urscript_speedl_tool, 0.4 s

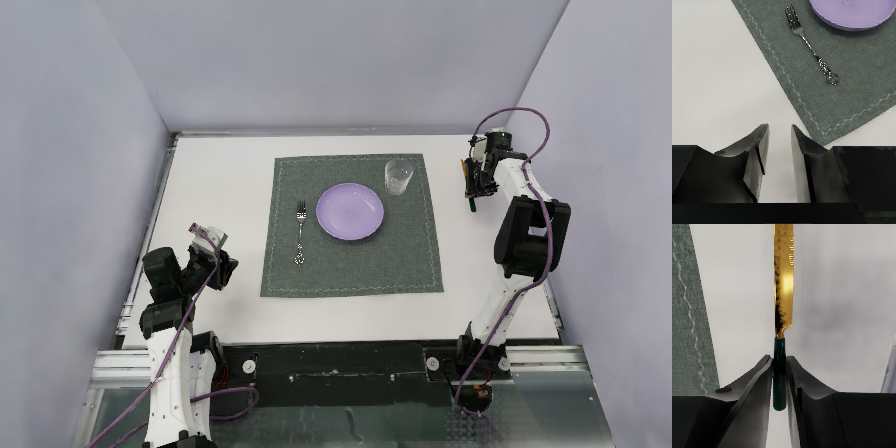R 394 879 628, 1 88 47, 100 -1 0, 11. L -256 816 379, 43 43 80, 88 -1 -47, 25. Camera 957, 0 86 51, 100 0 0

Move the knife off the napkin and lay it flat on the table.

speedl(in_tool([0.056, 0.072, 0.063, 0.00, 0.00, -0.03]), a=5) # right
rq_move(255) # right
speedl(in_tool([0.000, 0.000, 0.000, 0.00, 0.00, 0.00]), a=5) # left
rq_move(186) # left
